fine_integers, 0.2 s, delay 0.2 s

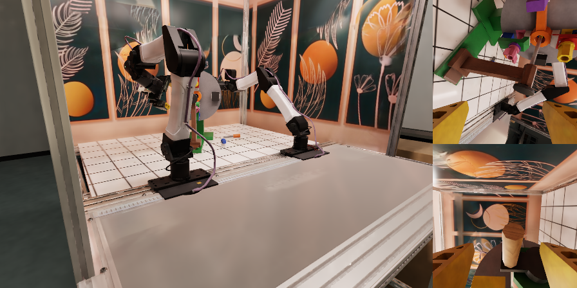R 588 -125 293, 34 94 2, 4 0 -100, 69. L 285 200 256, 33 -81 -49, 16 -46 87, 78. Camera -667 608 328, 80 -54 -26, -55 -83 0
58826,-12476,29315,-15421,2392,-3002,6895,28452,20019,25622,20554,3742,2547,7772

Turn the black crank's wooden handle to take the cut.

59197,-11068,28846,-15492,2621,-2622,7006,28459,20018,25638,20558,3728,2556,7874
